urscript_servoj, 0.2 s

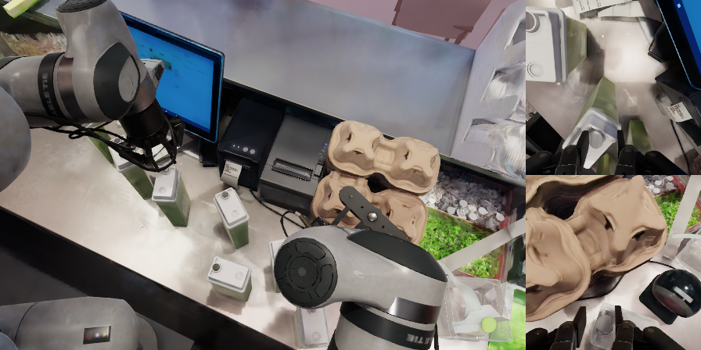R joints 105 -30 -55 -151 -64 120 118, 346 -43 222, 44 -19 -88, -42 -91 -1, 34. L joints 30 -20 -15 -149 -15 121 -32, 362 370 222, -11 -16 -98, 83 -56 0, 34. Camera 105 27 906, 41 18 -89, 41 -91 0
servoj([1.8357, -0.5234, -0.9543, -2.6353, -1.1116, 2.0873, 2.0527]) # right
rq_move(157) # right
servoj([0.5229, -0.3439, -0.2672, -2.6033, -0.2547, 2.1033, -0.5579]) # left
rq_move(157) # left

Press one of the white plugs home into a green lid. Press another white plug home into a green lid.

servoj([1.8248, -0.6035, -0.9416, -2.6173, -1.0337, 2.0329, 1.9590]) # right
servoj([0.5211, -0.3978, -0.2658, -2.6043, -0.2559, 2.0501, -0.5682]) # left
rq_move(158) # left
